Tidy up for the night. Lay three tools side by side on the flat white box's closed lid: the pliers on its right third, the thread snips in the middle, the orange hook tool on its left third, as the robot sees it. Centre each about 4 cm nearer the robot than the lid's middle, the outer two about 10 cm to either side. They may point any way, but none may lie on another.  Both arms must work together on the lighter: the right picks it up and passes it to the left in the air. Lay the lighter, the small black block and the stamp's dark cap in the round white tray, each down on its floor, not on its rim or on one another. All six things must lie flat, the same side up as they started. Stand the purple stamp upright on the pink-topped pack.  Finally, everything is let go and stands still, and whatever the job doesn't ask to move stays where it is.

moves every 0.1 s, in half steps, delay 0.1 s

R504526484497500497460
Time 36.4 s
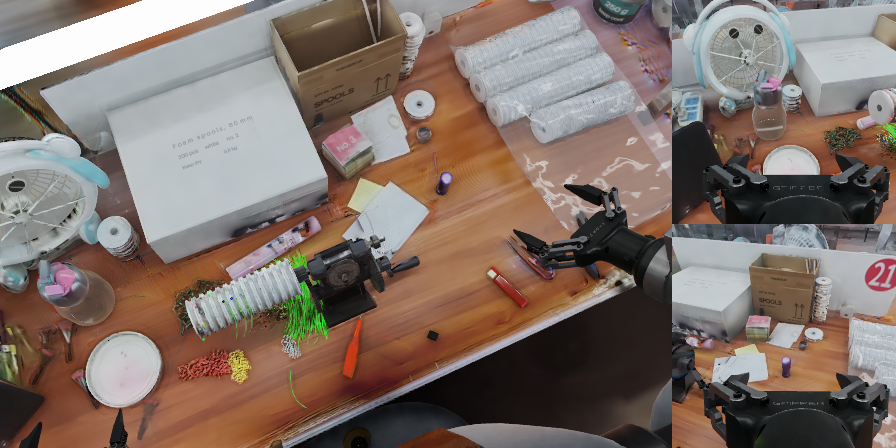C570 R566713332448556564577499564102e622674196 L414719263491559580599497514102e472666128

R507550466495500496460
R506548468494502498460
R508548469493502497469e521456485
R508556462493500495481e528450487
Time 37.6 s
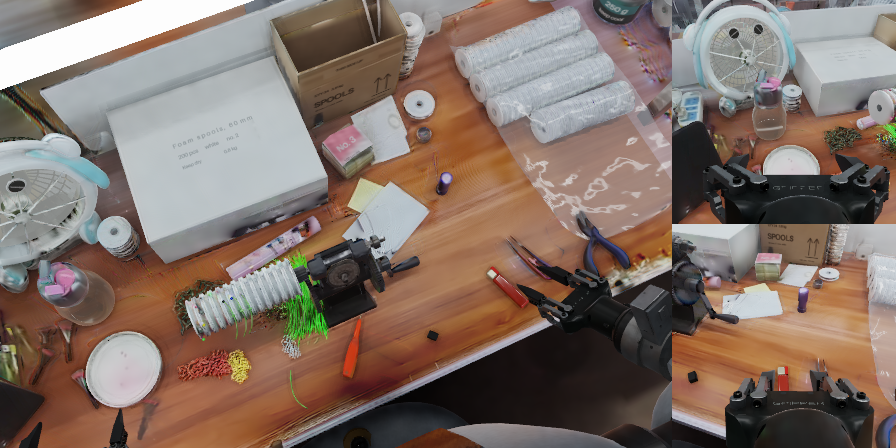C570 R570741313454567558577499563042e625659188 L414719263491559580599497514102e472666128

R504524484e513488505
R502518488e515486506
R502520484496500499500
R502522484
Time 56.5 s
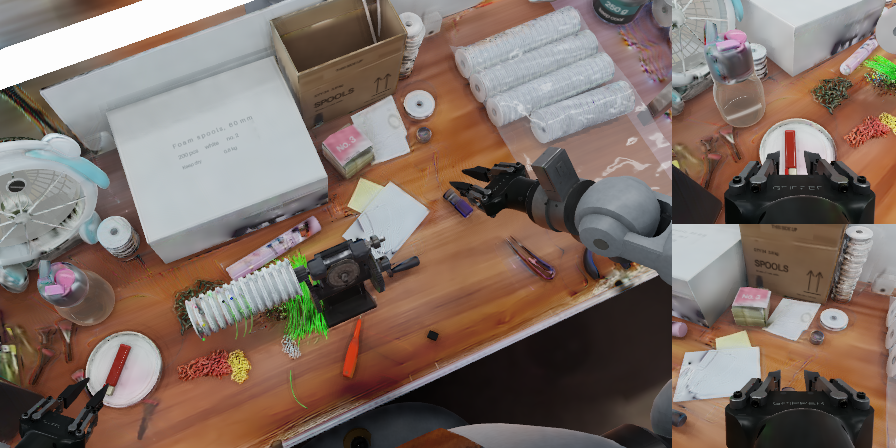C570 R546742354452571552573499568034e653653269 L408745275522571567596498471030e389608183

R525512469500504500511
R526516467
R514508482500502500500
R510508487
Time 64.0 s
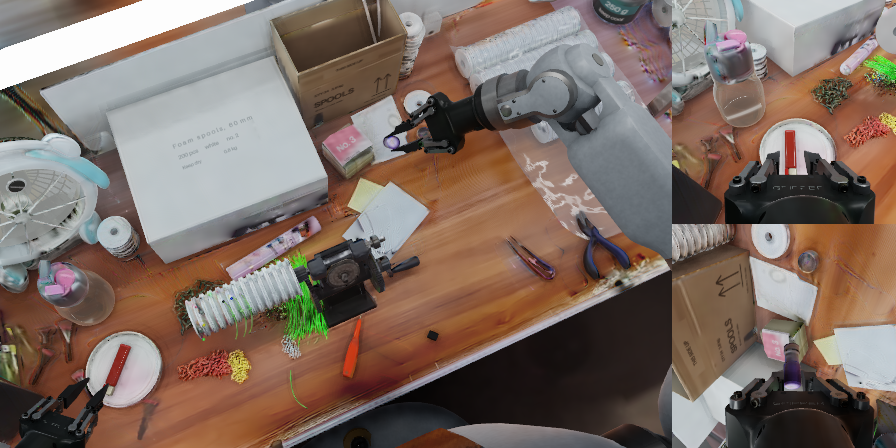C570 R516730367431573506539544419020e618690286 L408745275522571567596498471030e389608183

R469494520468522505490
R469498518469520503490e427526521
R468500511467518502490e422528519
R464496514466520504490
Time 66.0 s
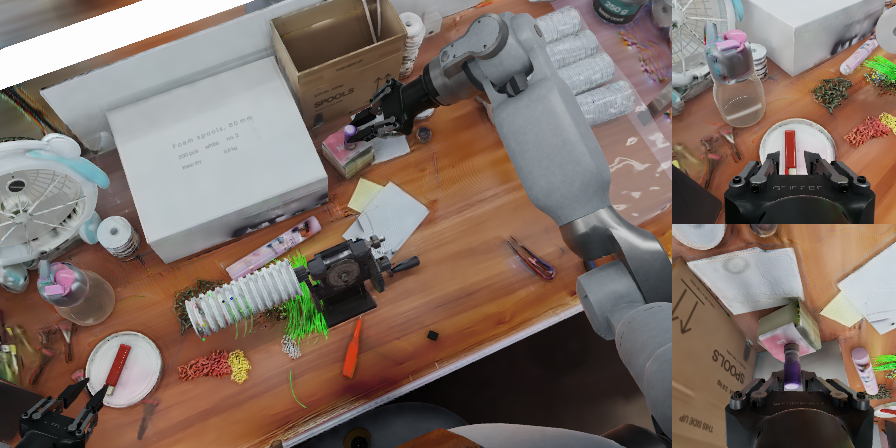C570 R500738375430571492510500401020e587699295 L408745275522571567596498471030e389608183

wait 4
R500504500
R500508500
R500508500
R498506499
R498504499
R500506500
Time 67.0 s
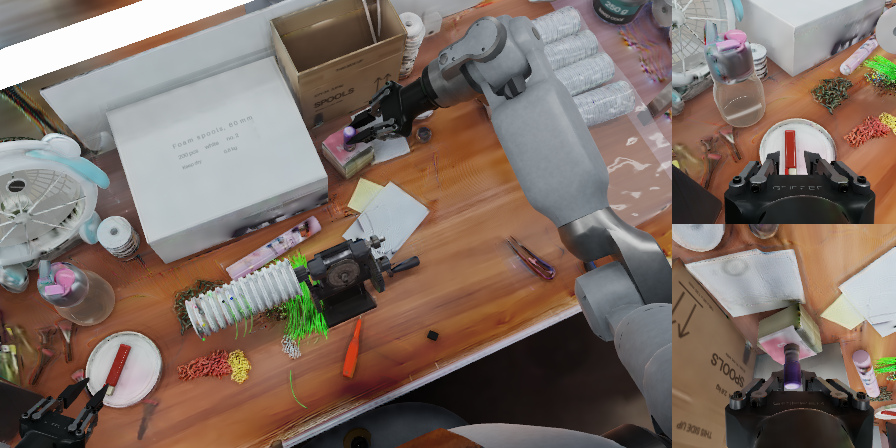C570 R500739375430571492510500401021e587699295 L408745275522571567596498471030e389608183

R500508500
R501508498
R501506498
R500500500
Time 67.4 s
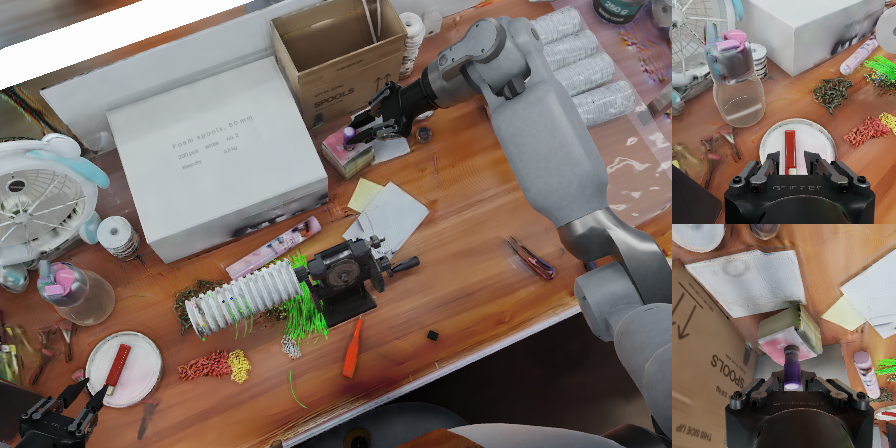C570 R500740375430571493510500401021e587699295 L408745275522571567596498471030e389608183

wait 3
R500500500500500500525
R500500500500500500525
R500500500500500500521
R500500500500500500506
hold
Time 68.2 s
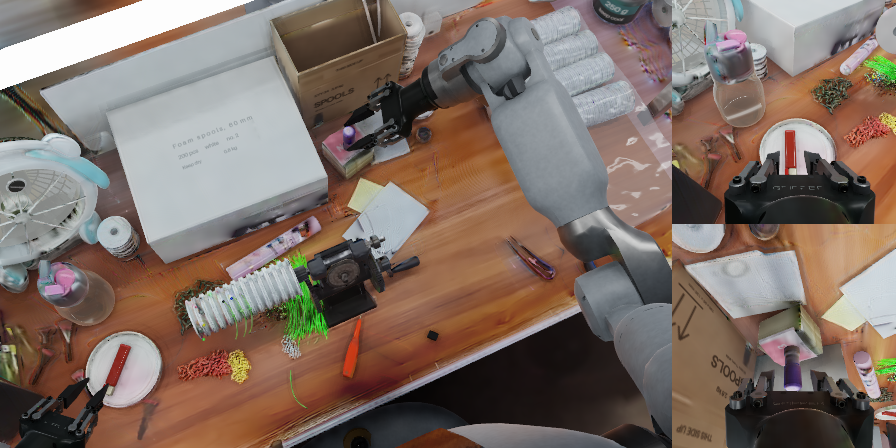C570 R500740375430571493510500401043e587699295 L408745275522571567596498471030e389608183

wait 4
R521478502
R542458503502498501500
R544458509
R532474506517492500500
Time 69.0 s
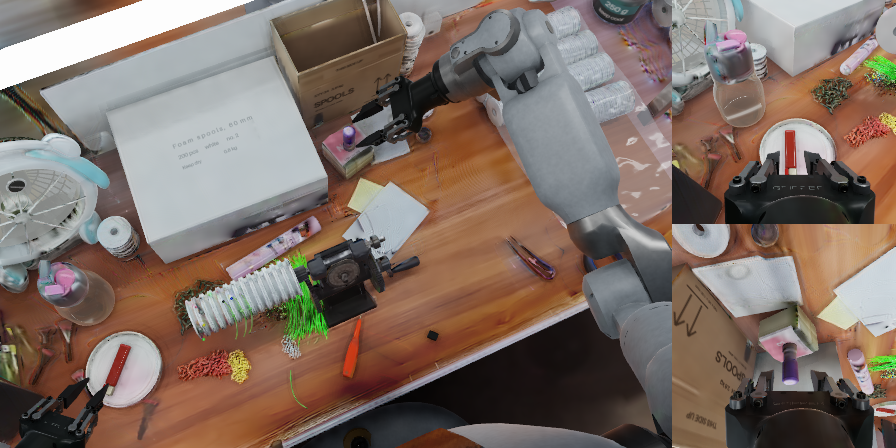C570 R503736375430571492511500401044e589698295 L408745275522571567596498471030e389608183

R523484502530484501500
R521486502533480502500
R519488501533480502500
R521492502532482500500
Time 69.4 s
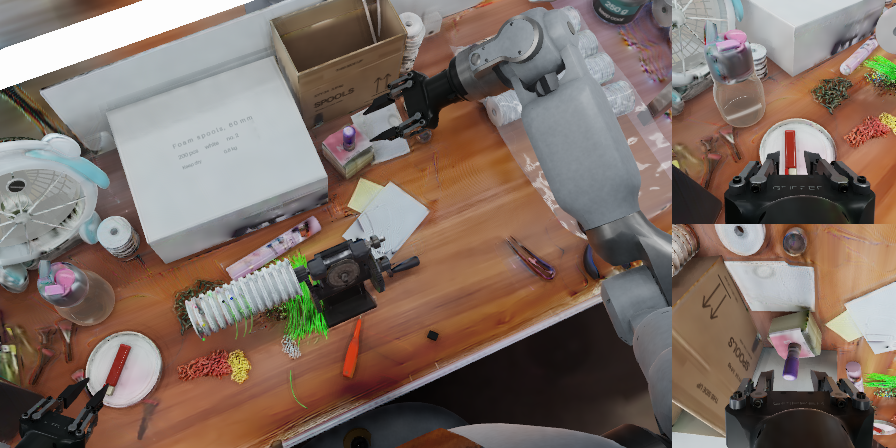C570 R509731375429571498523520405044e595698292 L408745275522571567596498471030e389608183

R522494500532480500500
R522494500533480498500
R522496500533482498500
R522496500534480496500
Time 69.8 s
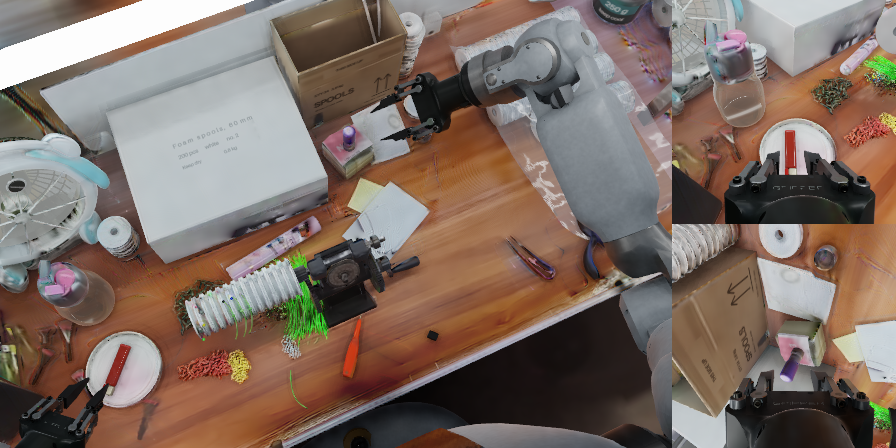C570 R512730375430571504535539415044e600698289 L408745275522571567596498471030e389608183

R523498501532480495500
R522498500532482495500 L522500500500502500515
R520502497533482493500 L542502501500504500515
R521502495533480493500e553480486 L564502501501508498510
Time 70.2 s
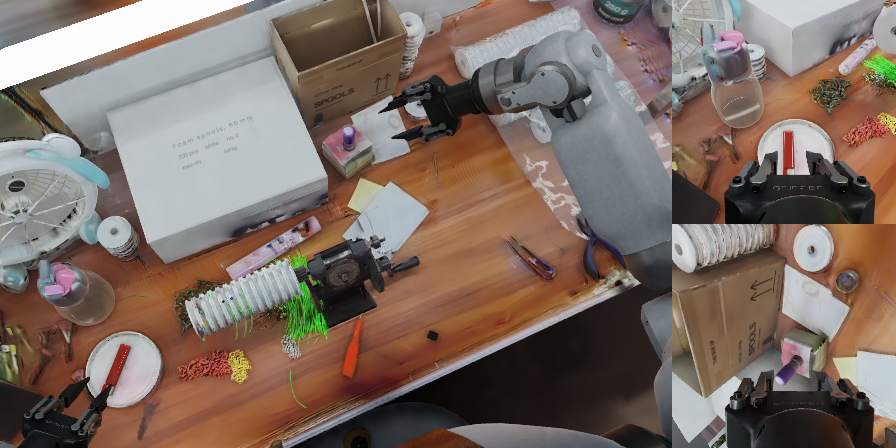C570 R516730375431571512549558435044e608697285 L410745275522571567595499470038e389609183

R520502497531480493500e556474489 L571502504501508498500
R524508494530480488500 L574502503500508500500
R519506495532478489500 L578500505501508498500
R517504494531478491500 L578500505501506498500
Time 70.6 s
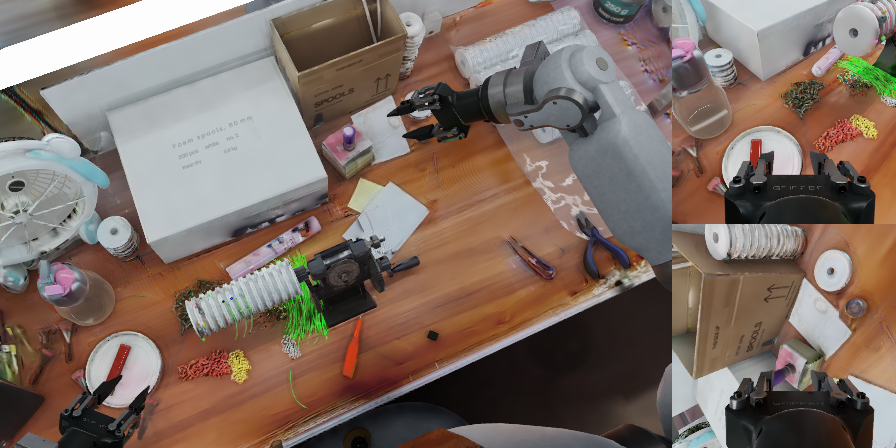C570 R520731375433571519561568459044e617693282 L424746275526571565594499465044e389612181

R519502495530480490500e560458495 L573500505501506498500
R520502497530480488500e566448500 L575500506501508498500
R526506495532480484500 L572500507501508498500
R519508490529478486500 L575498506501508498500
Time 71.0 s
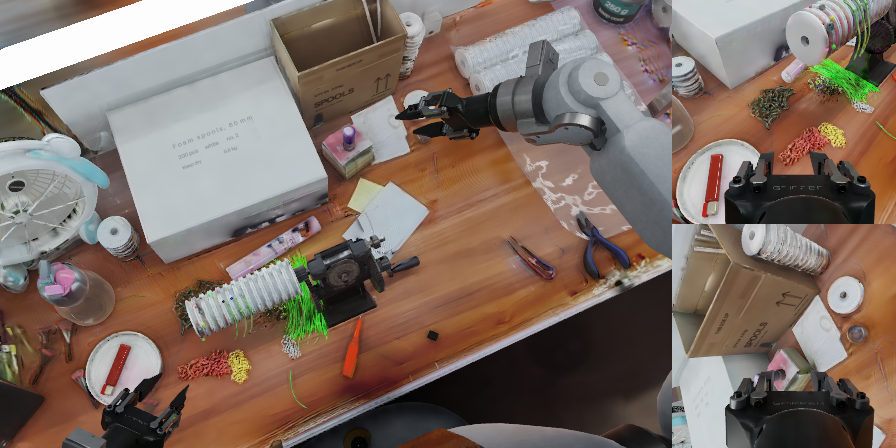C570 R524731375435571526570570485044e626687281 L438746276529571564592498460044e389620178

R516504491528478487500e552446505 L573498505503508499500
R521504495529480486500 L572498507503506499500
R521508491528480483500 L572500507501506498500
R517506489526478482500e538448506 L574498508501508498500
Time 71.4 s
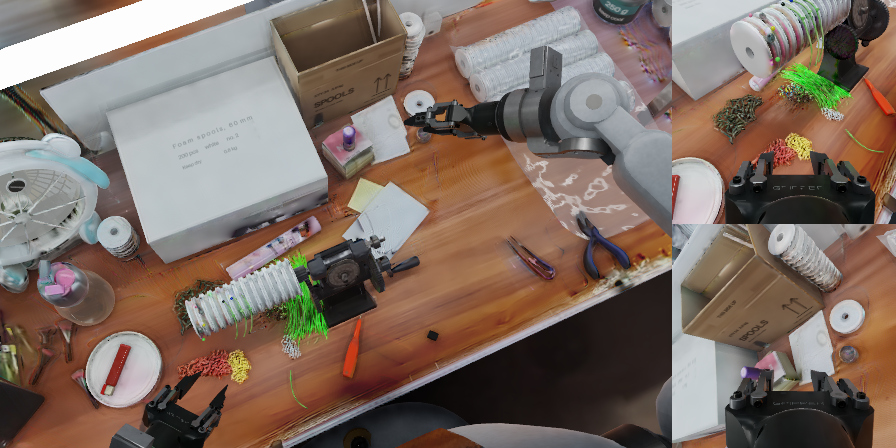C570 R527732375437571532577564508044e634680280 L451747276532571562589498455044e390629174

R516504491525478484500e542434514 L572498507503508499500
R521504495528480483500 L573498505501506498500
R517504494529480481500 L574500503501506498500e532576474
R516504491525478480500e527444513 L572498507501508498500e535578477
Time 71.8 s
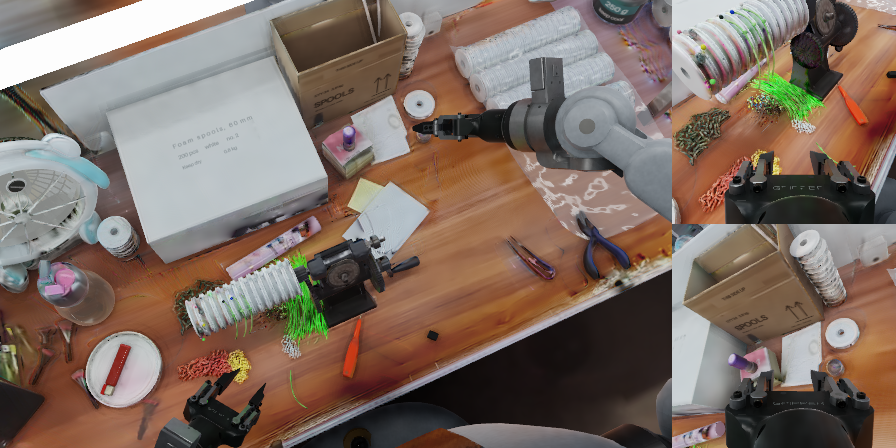C570 R531733375441571538581550531044e640670281 L465748277536571560587498451044e394643169

R516504493524480482500e525438518 L571500504499508497500
R520502497527480480500 L571498506503506499500
R516504491525478480500 L574500503501506498500
R515502495522480481500 L568500503501506498500
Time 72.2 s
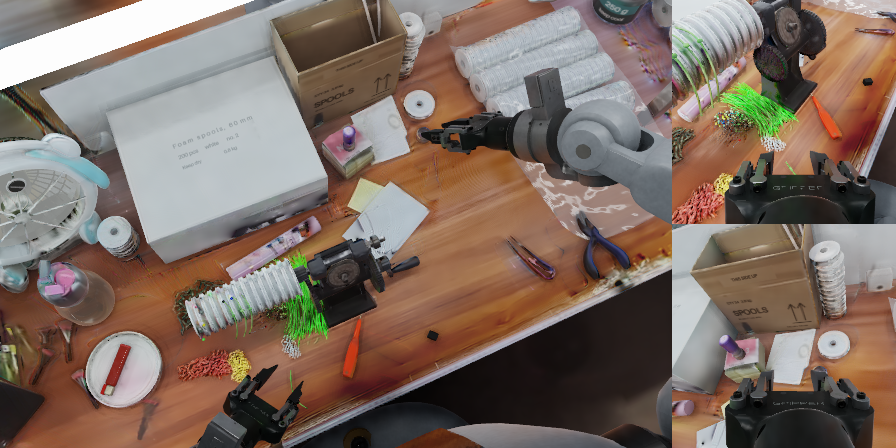C570 R535734374445571545580527554044e645660283 L481748278539571559584499446044e401659166

R513502494517484483500 L556498505501506498500
R510500497514488486500e509468510 L547500501498506499500
R503498497509494493500e506472511 L527498502
R507498498507494494500 L523498501
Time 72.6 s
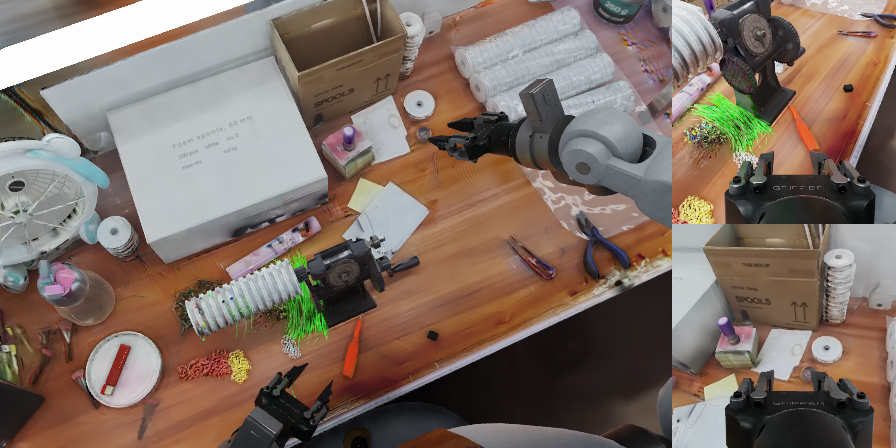C570 R538735373449571548576512564044e647655284 L491748278542571557582498442044e406669167

R507500498507492492500 L523502501500502500500e498512516
R506498500507494492500 L525500501e496510520
R503498499506496496500 L518500503500502500500
R503498499504496495500 L517500500
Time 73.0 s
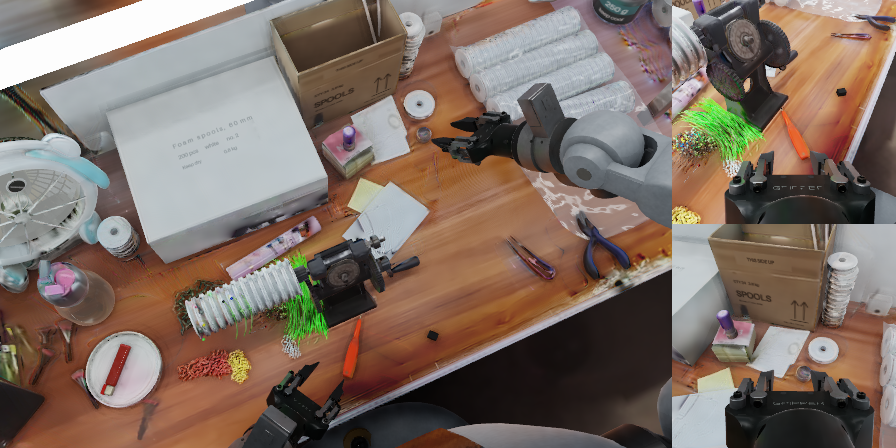C570 R539735373450571549574505568044e647653285 L496748279542571556581498441044e406671170

R505500498504496495500 L514498501501502498500
R503500499503496497500e502482507 L514500501
R504500500503496497500e503482508 L514500501
R504498500504496495500 L513502501500502500500e493502519
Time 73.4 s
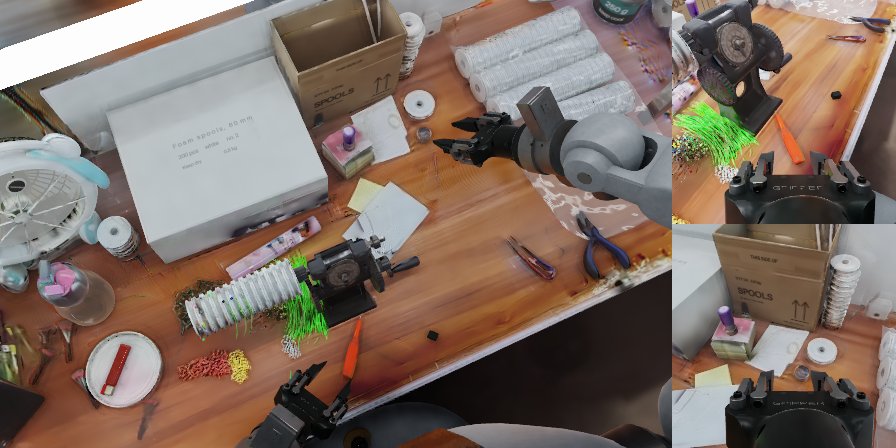C570 R540736373450571550572501570044e648651286 L498748279543571556580498441044e407673171

L506502500e488498519
hold
hold
hold
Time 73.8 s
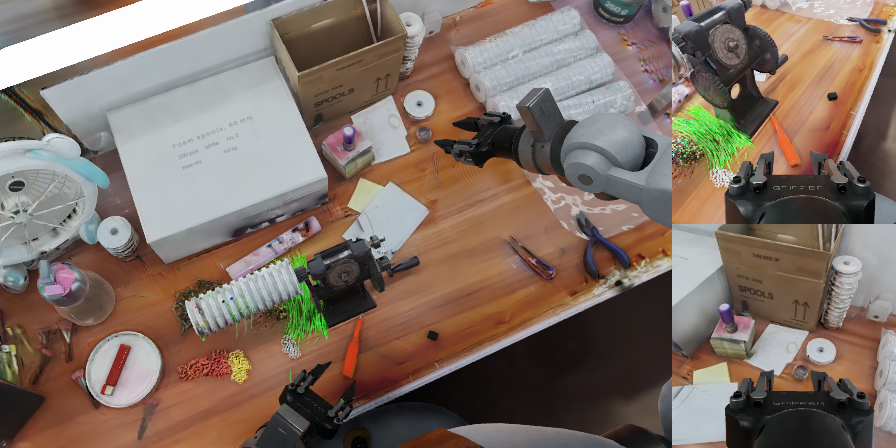C570 R540735373451571550571499571044e648650286 L500748279544570556580498440044e407674173

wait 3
L512522518
L525542535
L521536528
L509536514
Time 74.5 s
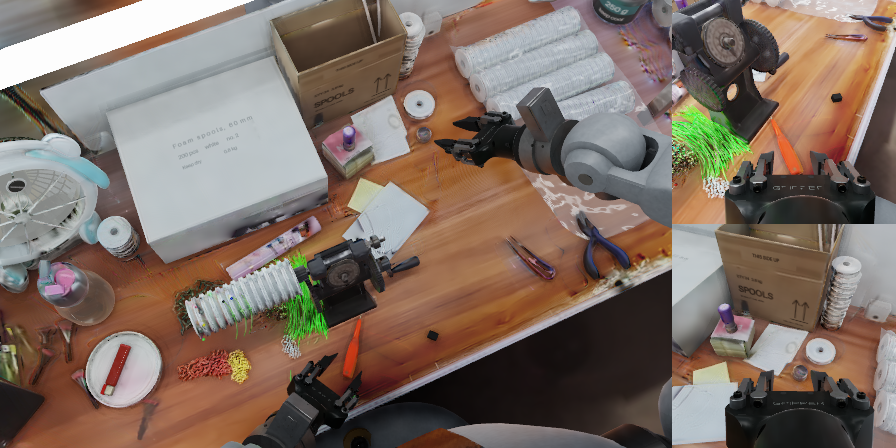C570 R540735373451571550571499571044e648650286 L502753283544570556580498440044e410679176

L509542510e505516521
L507528505500500500460e500510517
L501510503499500502460
L504500501500500500468
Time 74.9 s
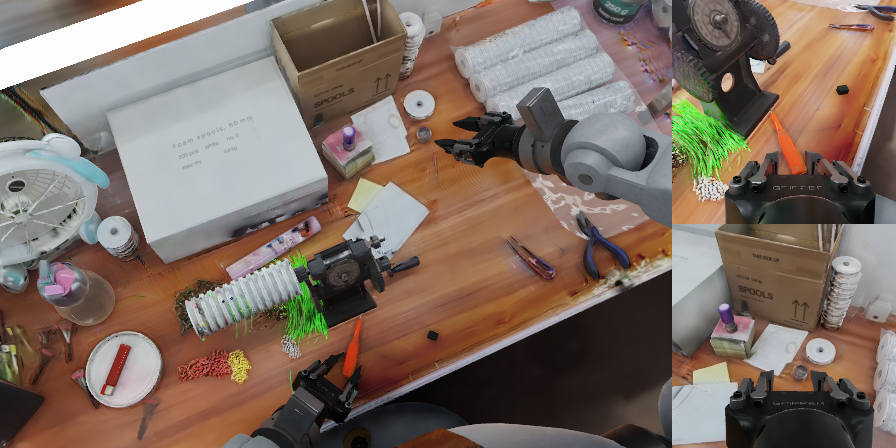C570 R540735373451571550571499571044e648650286 L503759285543571556580498440033e411682179

L502498501500500500487
L502498501500500500486
L503500499500500500486
L502478501
L503456499
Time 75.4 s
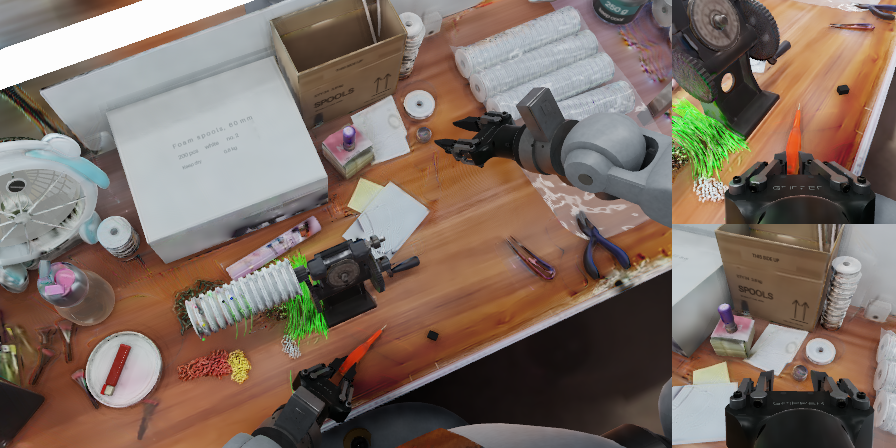C570 R540735373451571550571499571044e648650286 L504758285543571556580498440015e411682179

L501434503
L501428503
L500452504e483484511
L499482504e486488509
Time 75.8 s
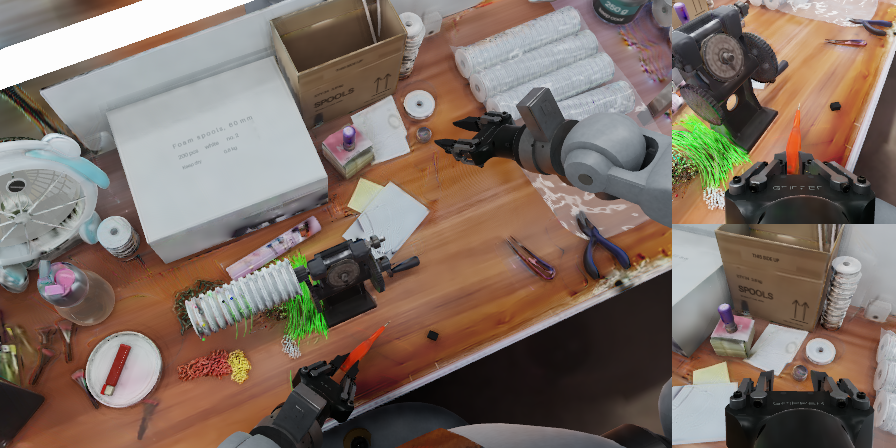C570 R540735373451571550571499571044e648650286 L504747285543571556580498440015e409680178

hold
hold
hold
L472498485500496500490
L447496471500492500490
